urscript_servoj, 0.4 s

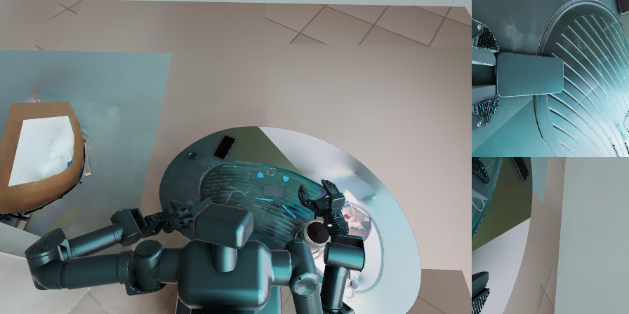R joints 29 -14 -54 -159 -44 58 26, 370 -337 212, 93 25 -28, 25 -97 -1, 82. L joints 120 79 83 -148 59 21 4, 262 190 15, 41 -52 -75, -78 -63 1, 25. Camera -109 -35 1261, 49 1 -87, 3 -100 0
servoj([0.5082, -0.2424, -0.9437, -2.7699, -0.7714, 1.0172, 0.4500]) # right
rq_move(0) # right
servoj([2.1026, 1.3745, 1.4413, -2.5910, 1.0305, 0.3751, 0.0621]) # left
rq_move(178) # left

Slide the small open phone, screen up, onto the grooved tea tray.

servoj([2.0347, 1.5921, 1.5149, -2.5262, 1.1454, 0.5022, 0.1210]) # left
rq_move(175) # left
